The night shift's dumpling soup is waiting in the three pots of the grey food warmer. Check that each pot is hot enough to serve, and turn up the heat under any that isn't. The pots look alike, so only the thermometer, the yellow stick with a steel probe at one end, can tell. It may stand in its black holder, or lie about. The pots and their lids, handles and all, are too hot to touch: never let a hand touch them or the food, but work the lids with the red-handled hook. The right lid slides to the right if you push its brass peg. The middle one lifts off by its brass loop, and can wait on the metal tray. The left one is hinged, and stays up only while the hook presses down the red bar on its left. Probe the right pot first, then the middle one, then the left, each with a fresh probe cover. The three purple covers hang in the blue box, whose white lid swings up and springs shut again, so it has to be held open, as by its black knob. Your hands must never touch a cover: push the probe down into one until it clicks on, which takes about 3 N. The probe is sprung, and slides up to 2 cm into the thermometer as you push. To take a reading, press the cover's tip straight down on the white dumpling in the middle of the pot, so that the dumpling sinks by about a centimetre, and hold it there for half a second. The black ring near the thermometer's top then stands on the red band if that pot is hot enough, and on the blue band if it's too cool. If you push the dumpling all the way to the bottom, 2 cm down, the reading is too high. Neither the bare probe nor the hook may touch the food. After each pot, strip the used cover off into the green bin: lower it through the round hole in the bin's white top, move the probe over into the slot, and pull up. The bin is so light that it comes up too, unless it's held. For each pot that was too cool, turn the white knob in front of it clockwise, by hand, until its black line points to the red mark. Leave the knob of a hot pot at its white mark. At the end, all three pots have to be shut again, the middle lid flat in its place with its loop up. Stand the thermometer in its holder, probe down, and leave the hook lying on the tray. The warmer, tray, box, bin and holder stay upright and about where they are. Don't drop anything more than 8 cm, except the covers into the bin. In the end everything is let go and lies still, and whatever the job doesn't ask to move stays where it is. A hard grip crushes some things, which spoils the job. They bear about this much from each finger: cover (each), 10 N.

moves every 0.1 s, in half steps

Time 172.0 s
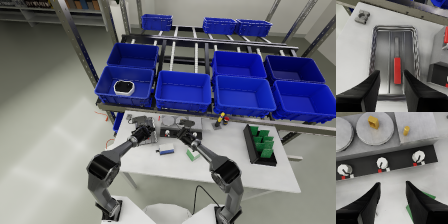C552 R537711368512587548597500475039 L468712380487581558598501521038

hold
hold
hold
hold
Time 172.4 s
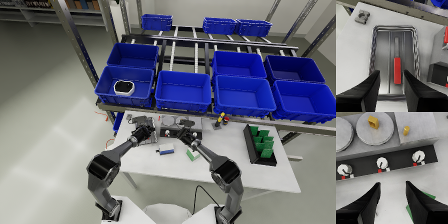C552 R537711368512587548597500475039 L468712380487581558598501521038

hold
hold
hold
hold
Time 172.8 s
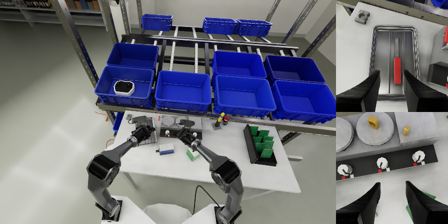C552 R537711368512587548597500475039 L468712380487581558598501521038

done
